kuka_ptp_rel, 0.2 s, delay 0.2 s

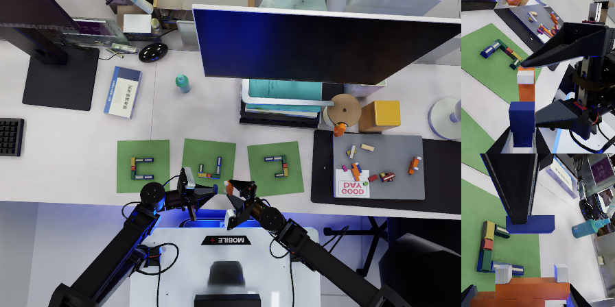R joints 50 69 26 21 -1 -56, 236 -20 128, 55 72 -41, 67 -10 73, 63. L joints -27 73 25 26 49 -19, 228 42 141, 17 -96 -24, -72 -29 63, 14. Camera 273 4 958, 9 -3 -100, -1 -100 3

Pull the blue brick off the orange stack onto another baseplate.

R: GRIP(21.9)
L: PTP_REL {A1 2.74, A2 -1.82, A3 0.98, A4 -4.00, A5 3.27, A6 3.00}
L: GRIP(7.1)
